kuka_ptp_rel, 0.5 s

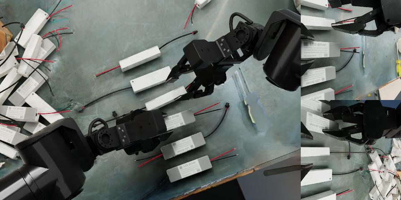R joints -26 -47 49 -100 -16 22 61, 395 -95 80, -9 73 -68, 100 6 -6, 39. L joints -57 44 -96 -113 41 26 -16, 329 -37 61, 2 -72 -69, -100 3 -7, 31. Camera 221 35 975, 19 -7 -98, -35 -94 0

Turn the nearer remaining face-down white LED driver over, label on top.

R: PTP_REL {A1 0.10, A2 0.01, A3 0.99, A4 -0.59, A5 3.09, A6 -1.75, A7 -1.21}
R: GRIP(37.9)
L: PTP_REL {A1 1.58, A2 -1.23, A3 2.60, A4 1.15, A5 2.05, A6 3.63, A7 -1.38}
L: GRIP(0.0)
